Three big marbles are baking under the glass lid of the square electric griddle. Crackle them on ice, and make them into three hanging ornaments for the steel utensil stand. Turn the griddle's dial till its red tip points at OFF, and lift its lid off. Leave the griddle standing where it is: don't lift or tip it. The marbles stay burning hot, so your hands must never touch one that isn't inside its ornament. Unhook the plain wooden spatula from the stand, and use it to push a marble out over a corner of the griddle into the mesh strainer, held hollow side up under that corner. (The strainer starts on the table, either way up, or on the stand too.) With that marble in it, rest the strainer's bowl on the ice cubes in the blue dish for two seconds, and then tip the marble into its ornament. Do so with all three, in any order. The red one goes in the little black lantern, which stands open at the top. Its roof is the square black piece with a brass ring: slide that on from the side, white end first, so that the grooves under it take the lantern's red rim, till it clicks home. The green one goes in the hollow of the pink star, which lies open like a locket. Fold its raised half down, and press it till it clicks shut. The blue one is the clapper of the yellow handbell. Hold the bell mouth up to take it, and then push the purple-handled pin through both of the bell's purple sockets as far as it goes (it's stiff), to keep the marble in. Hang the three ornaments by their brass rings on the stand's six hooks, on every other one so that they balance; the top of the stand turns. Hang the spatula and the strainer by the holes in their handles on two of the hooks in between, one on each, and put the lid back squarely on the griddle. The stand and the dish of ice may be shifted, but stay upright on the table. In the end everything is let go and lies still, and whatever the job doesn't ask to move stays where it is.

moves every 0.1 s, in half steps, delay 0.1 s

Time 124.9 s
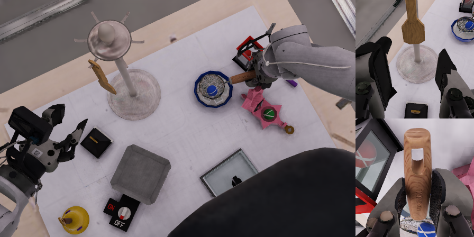C577 R548774339483598513528518406022e614678286 L448709294552533579583504444040e418672167

L476524467497502507500
L470532457496504509500
L461542446492506512500
L472524465497502507500
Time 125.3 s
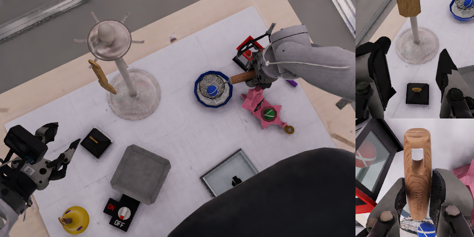C577 R548774339483598513528518406022e614678286 L443716286552539576580507441040e417668163

L472524467497502505500
L470532457495504506500
L459542447493504510500
L474524466497504507500
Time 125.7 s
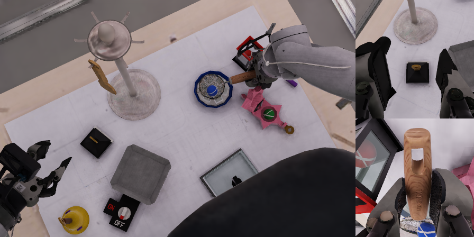C577 R548774339483598513528518406022e614678286 L437722278553543573578509438040e416664159

L474524466496504505500
L470530457496506505500
L459542445492504507500
L475528464496502505500
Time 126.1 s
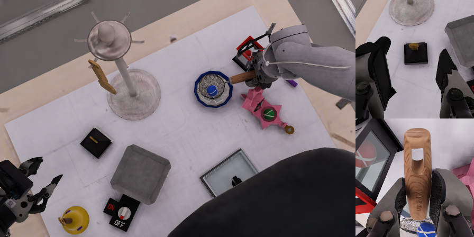C577 R548774339483598513528518406022e614678286 L432727269554547570576510435040e415661157

L480528464496504503500
L476534453495506502500
L466544442491506505500e491478500
L478528463496504505500e490480502
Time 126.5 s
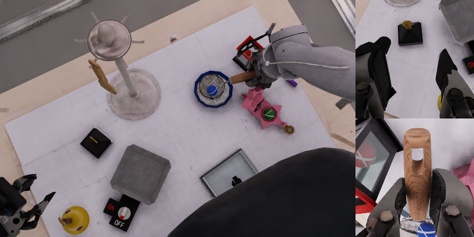C577 R548774339483598513528518406022e614678286 L427734260556550566573509432040e414659156

L479528466496504503500
L481532456496506500500
L474544443493506501500
L485526466
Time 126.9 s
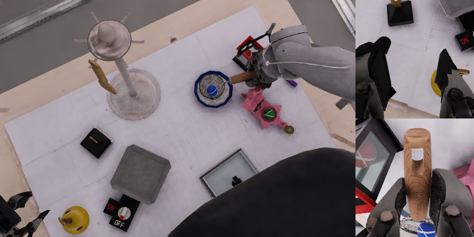C577 R548774339483598513528518406022e614678286 L423740251558553562569508428040e414658157

L489532466496504500500
L495538460496508498500
L493544455495506497500
L493530468497504496500e496504514
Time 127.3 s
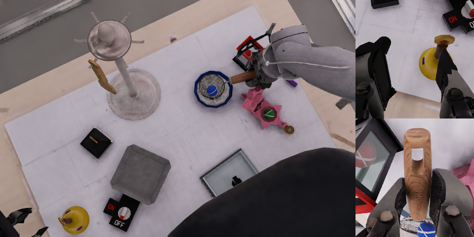C577 R548774339483598513528518406022e614678286 L422748243561554558566505425040e414660158

L499526479499504497500e497506516
L503526488498506499500
L507522494
L506516496499502497500
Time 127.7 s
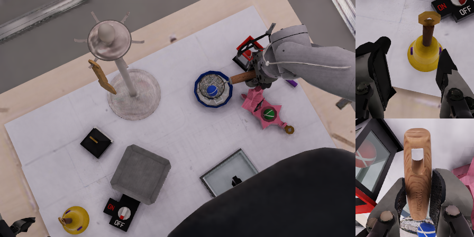C577 R548774339483598513528518406022e614678286 L423753240564554555564503423040e414662160

L504514495499502497500
L504512497499502497500
L504510497499504497500
L504512497
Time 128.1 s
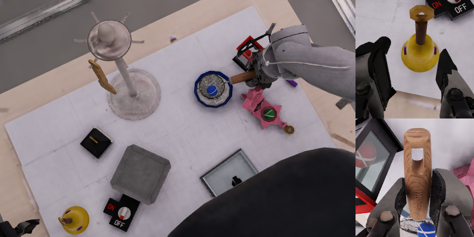C577 R548774339483598513528518406022e614678286 L424756238566553553562500422040e415664162

L503510499e494498513
L503506499e493494510
hold
L495498502
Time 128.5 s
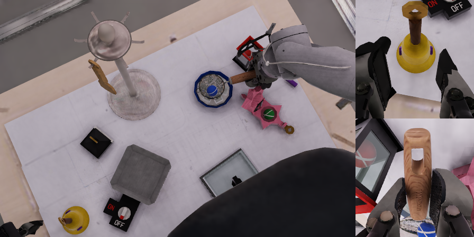C577 R548774339483598513528518406022e614678286 L425757238567552552562500421040e414665163

L495498502
L495498502
L496498503
L496498503
L496498503
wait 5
L512508508
L523518517
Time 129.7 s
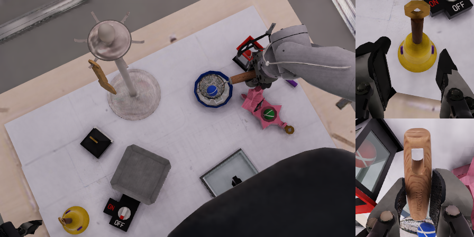C577 R548774339483598513528518406022e614678286 L425758239566553553562500422040e415665164

L534522523
L530520521
L523516517
L513508510
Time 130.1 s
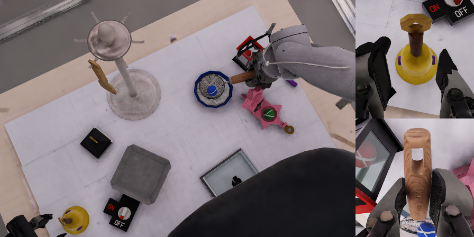C577 R548775339483598513528518406022e614678286 L430762242567553553562500422040e416668165

L509506509
L509508509
L513510510
L512510508e497500512
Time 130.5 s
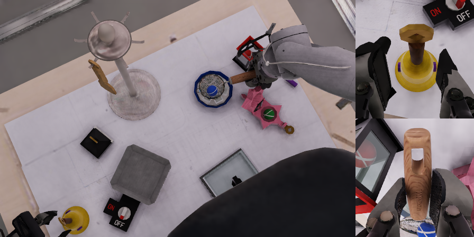C577 R548775339483598513528518406022e614678286 L432763244567553553562500422040e416670166

L512508508e497498512
L511508505
L506506505
L505504504
